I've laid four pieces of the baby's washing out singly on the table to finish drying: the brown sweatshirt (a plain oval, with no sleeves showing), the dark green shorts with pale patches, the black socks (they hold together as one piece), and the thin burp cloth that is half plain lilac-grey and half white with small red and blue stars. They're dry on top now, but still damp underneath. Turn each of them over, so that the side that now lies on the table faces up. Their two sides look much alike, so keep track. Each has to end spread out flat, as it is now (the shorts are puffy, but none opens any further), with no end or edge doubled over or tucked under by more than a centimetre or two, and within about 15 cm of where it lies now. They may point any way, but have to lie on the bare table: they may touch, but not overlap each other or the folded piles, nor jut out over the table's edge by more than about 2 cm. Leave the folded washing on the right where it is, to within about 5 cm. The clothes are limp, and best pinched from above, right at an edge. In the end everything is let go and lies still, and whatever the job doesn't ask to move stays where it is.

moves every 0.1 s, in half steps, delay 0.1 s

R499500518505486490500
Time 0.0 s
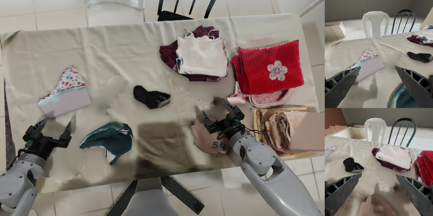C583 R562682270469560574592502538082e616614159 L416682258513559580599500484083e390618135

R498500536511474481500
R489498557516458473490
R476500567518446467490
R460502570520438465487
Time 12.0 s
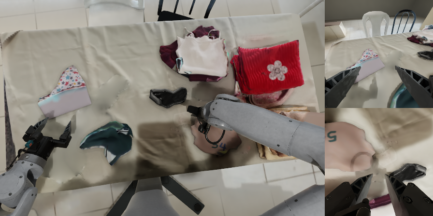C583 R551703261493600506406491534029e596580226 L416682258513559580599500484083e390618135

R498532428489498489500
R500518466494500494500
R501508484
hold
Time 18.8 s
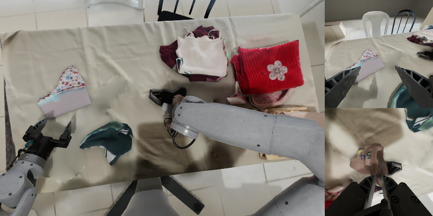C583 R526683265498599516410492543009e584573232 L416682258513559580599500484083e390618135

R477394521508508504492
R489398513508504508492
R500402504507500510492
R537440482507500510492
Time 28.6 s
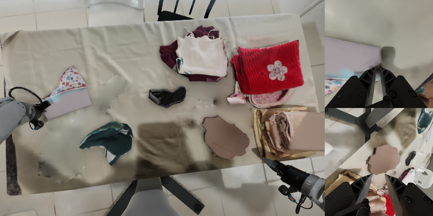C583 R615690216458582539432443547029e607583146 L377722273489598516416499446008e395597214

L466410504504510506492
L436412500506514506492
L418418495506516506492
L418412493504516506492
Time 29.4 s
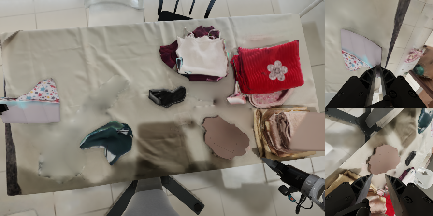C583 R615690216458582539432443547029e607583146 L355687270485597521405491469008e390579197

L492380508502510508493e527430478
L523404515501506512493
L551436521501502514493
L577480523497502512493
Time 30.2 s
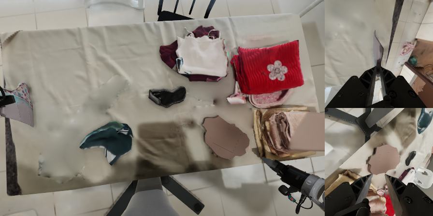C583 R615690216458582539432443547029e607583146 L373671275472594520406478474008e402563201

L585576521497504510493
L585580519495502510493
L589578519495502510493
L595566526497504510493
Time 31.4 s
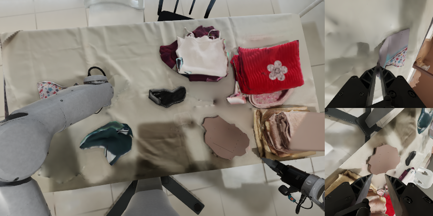C583 R615690216458582539432443547029e607583146 L429709289453587514413456480007e438590239

L583550523498504506493
L561536518e570548506
L549526513498502502494e558532501
L519508513
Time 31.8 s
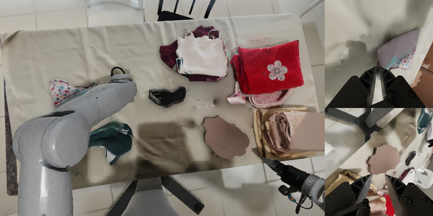C583 R615690216458582539432443547029e607583146 L444718293450586513414453482007e451602242

L508500506
L500496504
L500496504
L500496504
L500496502
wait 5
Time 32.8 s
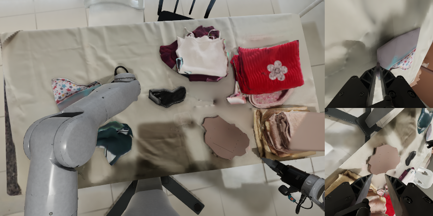C583 R615690216458582539432443547029e607583146 L446719294449585513414452483007e454604242

L500500500500500498523
L500500500500500498523
L500500502500500500516
hold
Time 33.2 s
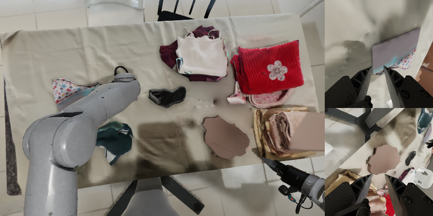C583 R615690216458582539432443547029e607583146 L446718294450585513414452483027e454603242

hold
L502502498
hold
L512478495
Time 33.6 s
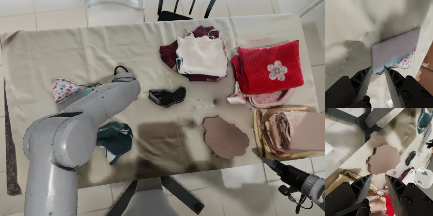C583 R615690216458582539432443547029e607583146 L446718294450585513414452483028e454602242

L524454493
L528418504504498498500
L525396510504496496500
L542410508510474475500e485418485
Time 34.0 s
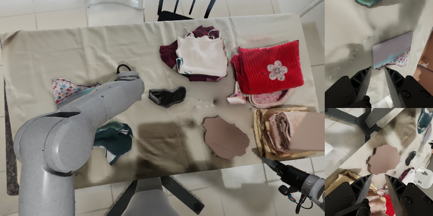C583 R615690216458582539432443547029e607583146 L450708292450586512414452482028e454594241

L560436502513454453500e465434484
L561464458511454457500
L561484410506458464500
L559504377500466468500
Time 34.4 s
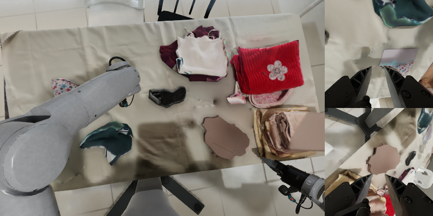C583 R615690216458582539432443547029e607583146 L462697286473596507414479453028e447581237

L549510377500468472500
L533520382496470474500
L523526391495472476500
L509526418495476482500
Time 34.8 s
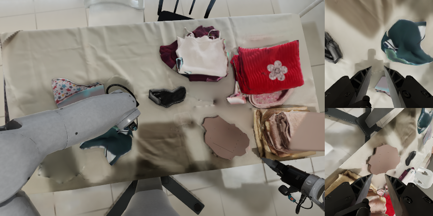C583 R615690216458582539432443547029e607583146 L472701262492600503425496434028e436576234

L504526436495484486500
L498516470498490492500
L495506488
hold
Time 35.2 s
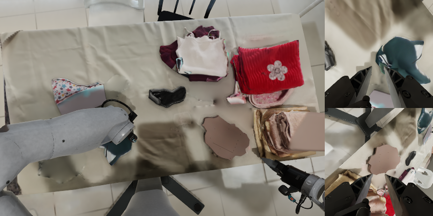C583 R615690216458582539432443547029e607583146 L473705252500600500431500427028e429579233

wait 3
L498520502
L500538500
L500548498
L500550498
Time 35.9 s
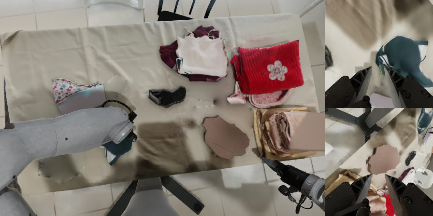C583 R615690216458582539432443547029e607583146 L473709252501600500432501426028e430582235

L500540498
L500530498e525512510
L500518500e526502508
L500512500
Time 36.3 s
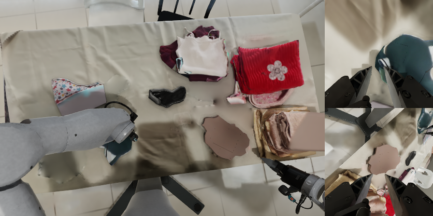C583 R615690216458582539432443547029e607583146 L473716252501600500433501426028e433587237

L498512500
L498512498
L498508498
L498506498e514498503
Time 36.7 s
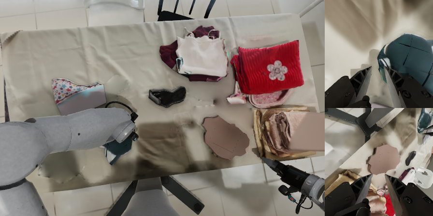C583 R615690216458582539432443547029e607583146 L474718252501600501432501426028e435587238

L498506498e514498503
L498506498
L498506498
L498506498
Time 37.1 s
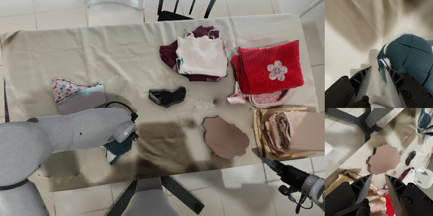C583 R615690216458582539432443547029e607583146 L473718252500600500432501426029e436587238

L498506498
L498504498
L498504498
L498506498
L498506498
L498504498
L498504498
L498506498
L498506498
L498506498498500500470
L498506498498500500470
L498502498500500500484e510502503
L496500494498502502491e510500503
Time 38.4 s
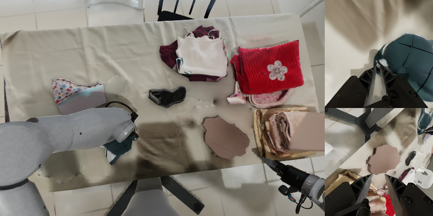C583 R615690216458582539432443547029e607583146 L474718252501600501433501426009e436587238

L496500496498502502491
L498502498500500500491
hold
hold
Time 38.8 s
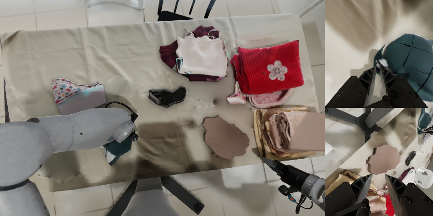C583 R615690216458582539432443547029e607583146 L473718252501600500432501426009e436586238

hold
hold
L500480500498500498491
L502460502498500496491
L511436519498502492491
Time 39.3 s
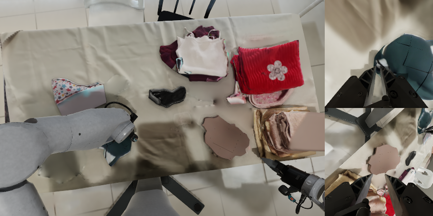C583 R615690216458582539432443547029e607583146 L473716251501600499432500427009e435584237

L520424527499504488491
L535424548501504486491
L547428559501504486491
L548422563503506488491
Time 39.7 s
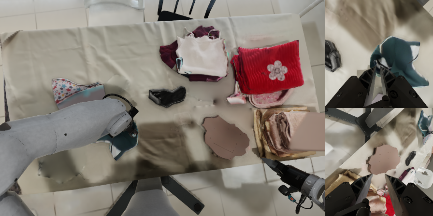C583 R615690216458582539432443547029e607583146 L478703256509600496430503428009e432576233

L543418559501508488491
L535410548503508488491
L528404540505508490491
L520398529505510490491
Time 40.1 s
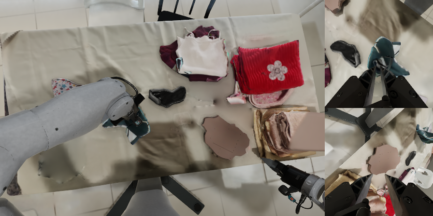C583 R615690216458582539432443547029e607583146 L485687265516599494427508433009e431571230

L517394523506510492491
L507400512509506490491
L502404504511502489491
L467442478509500490491
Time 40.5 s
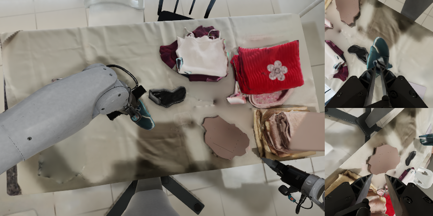C583 R615690216458582539432443547029e607583146 L487667268521598497424515437009e427563223

L442474456509500490491
L446532457505498490491
L466570470505500490491
L460558462504500492491
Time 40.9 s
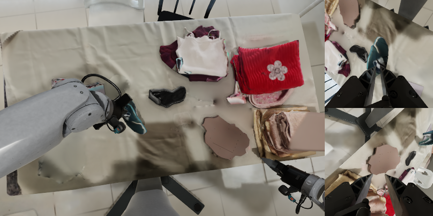C583 R615690216458582539432443547029e607583146 L477667262528596503425524438009e414561213

L451526455504498492492
L437516448507498490492
L423522439507498490492e405538408
L418522431507498486492e399556382
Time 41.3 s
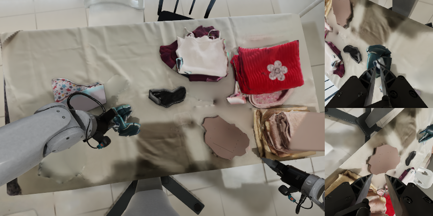C583 R615690216458582539432443547029e607583146 L465675252532594506426529440009e401566203

L418520429509496485492
L426534435511496483492
L435550442511496481492
L441562448509496483492
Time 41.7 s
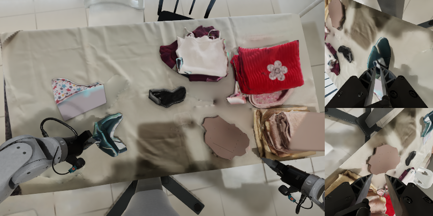C583 R615690216458582539432443547029e607583146 L447683238541591512429540442009e385579179

L433570448509496485492
L423574443507496488492
L421574441506498492492
L419566439508504492492
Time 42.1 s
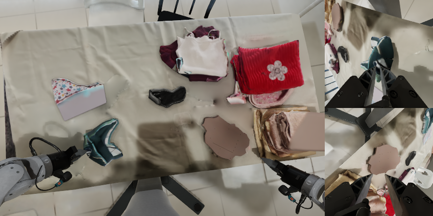C583 R615690216458582539432443547029e607583146 L434697227551584520434553446009e384580170

L418562435510506495492
L421554439508506498492
L431544446508504498492
L446530463508502500492
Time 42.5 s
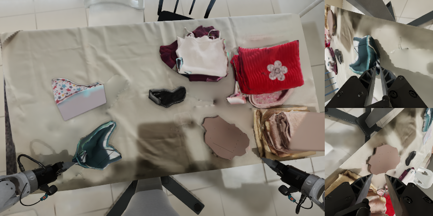C583 R615690216458582539432443547029e607583146 L419709215555580524434559454009e383583170

L460524470504502502492
L481510487
L492504498
L500498504
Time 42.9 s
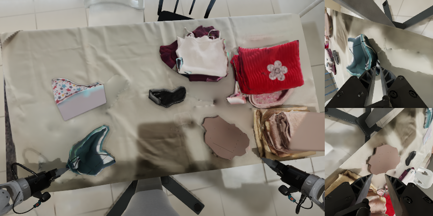C583 R615690216458582539432443547029e607583146 L413713209555580525433560456009e382585170

L500498504
L500498504
L500498504
L500498504
L500500504
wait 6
L500500500500500500521
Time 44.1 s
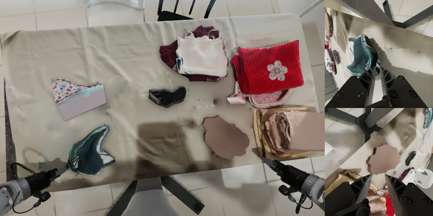C583 R615690216458582539432443547029e607583146 L413713210555580525433560457009e382586170

L500500500500500500521
L500500500500500500515
hold
hold
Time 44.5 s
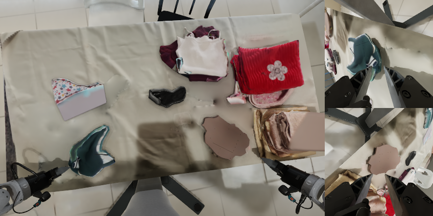C583 R615690216458582539432443547029e607583146 L413713210555580525433560457028e382586170

hold
hold
L488484495
L479468491
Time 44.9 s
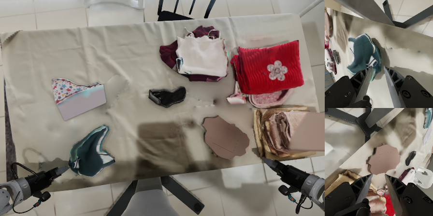C583 R615690216458582539432443547029e607583146 L412712210555579525433561457028e382584170

L471444484
L475426484
L477424487
L483426489
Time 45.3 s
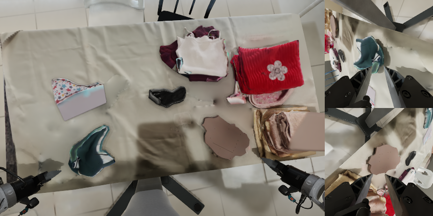C583 R615690216458582539432443547029e607583146 L408700208556579526433561457028e387574172

L492442494
L500458498
L504478498
L502492498
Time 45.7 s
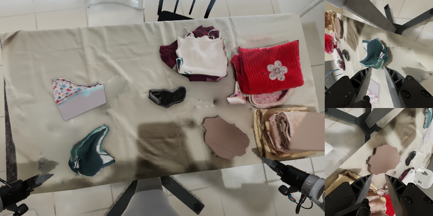C583 R615690216458582539432443547029e607583146 L407690208555579525433560457028e392564173

hold
hold
hold
hold
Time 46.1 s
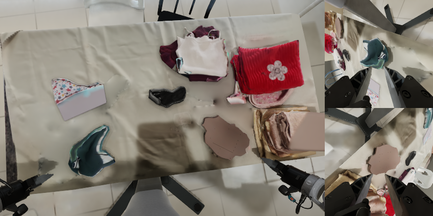C583 R615690216458582539432443547029e607583146 L407689208555579525433560457028e393563173

hold
hold
hold
hold
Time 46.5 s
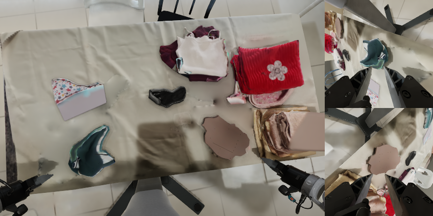C583 R615690216458582539432443547029e607583146 L407689207555580525433560457028e393563173

hold
hold
hold
hold
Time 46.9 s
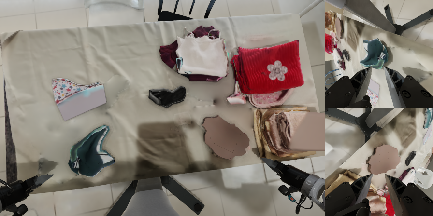C583 R615690216458582539432443547029e607583146 L407689207555580525433560457028e393563173

hold
hold
hold
hold
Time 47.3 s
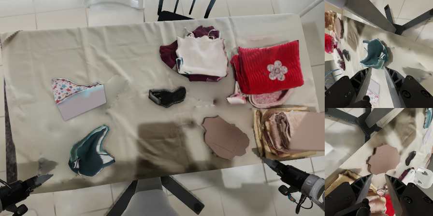C583 R615690216458582539432443547029e607583146 L407689207555580525433560457028e393563173

done
